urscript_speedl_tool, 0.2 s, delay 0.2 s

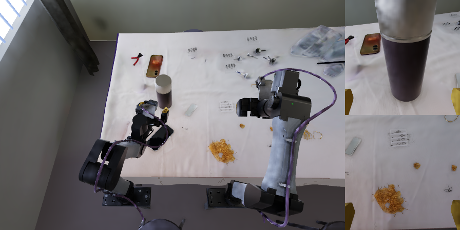R 296 637 358, 0 88 47, 100 2 -4, 93. L -93 813 473, 30 21 93, 95 1 -31, 93. Camera 950, -1 89 47, 100 1 0

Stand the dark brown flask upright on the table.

speedl(in_tool([0.000, 0.000, 0.000, 0.00, 0.00, 0.00]), a=5) # right
rq_move(0) # right
speedl(in_tool([0.008, -0.002, 0.000, 0.01, 0.02, 0.01]), a=5) # left
rq_move(0) # left
